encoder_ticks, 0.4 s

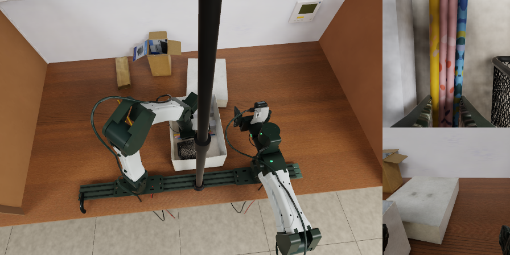R joints 6 0 0 -5 0 4, 240 -217 188, 99 12 -8, 12 -99 -5, 93. L joints -43 102 55 -35 9 46, 216 13 32, 0 -20 -98, -100 -2 0, 25. Camera -190 34 890, 46 -3 -89, -9 -100 -2
2121,2052,2047,1992,2043,2088,93,1555,3204,2670,1646,2146,2568,25

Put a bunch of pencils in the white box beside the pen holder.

2121,2052,2047,1992,2043,2088,93,1555,3204,2670,1646,2146,2568,40
